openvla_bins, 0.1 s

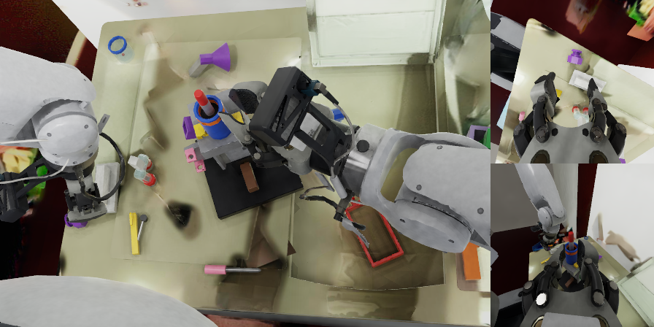R -16 -63 609, -87 -37 34, 45 -87 21, 22. L -270 59 891, -15 53 84, -38 -81 44, 55. Camera 847, -23 -33 -92

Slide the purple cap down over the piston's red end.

128 128 128 128 128 128 45 126 129 131 130 127 135 118
